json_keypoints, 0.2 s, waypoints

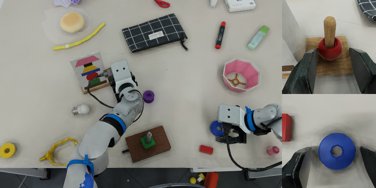R 241 -234 14, 17 47 -87, 94 -34 0, 69. L 473 46 30, 88 17 -45, 19 -98 0, 41. Camera 76 32 671, 43 -7 -90, -15 -99 0
{"right": {"points": [221.0, -290.9, 117.9, 199.4, -219.4, 14.1, 282.9, -249.5, 13.9]}, "left": {"points": [367.7, 26.3, 84.3, 478.8, 16.2, 30.5, 467.3, 76.6, 30.4]}}

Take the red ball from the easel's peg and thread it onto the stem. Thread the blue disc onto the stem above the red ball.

{"right": {"points": [221.0, -290.9, 117.7, 200.5, -219.8, 13.8, 281.8, -249.3, 13.6]}, "left": {"points": [373.4, 31.0, 84.0, 484.0, 24.8, 30.0, 473.0, 79.7, 30.3]}}
